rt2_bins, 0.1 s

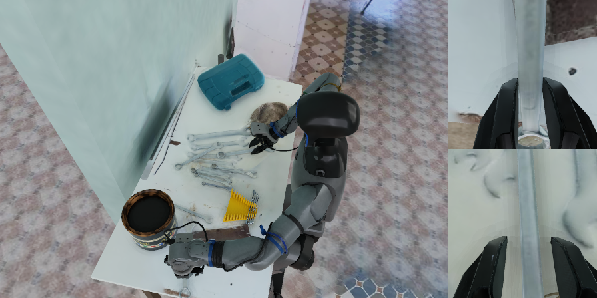R 201 -189 14, 65 27 -71, 37 -93 -1, 31. L 300 311 22, 1 -4 -100, -97 -25 0, 16. Camera 121 562 980, 15 -59 -79, -97 -24 0

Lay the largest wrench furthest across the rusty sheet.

0 128 128 128 128 128 128 161 127 129 127 128 129 129 255
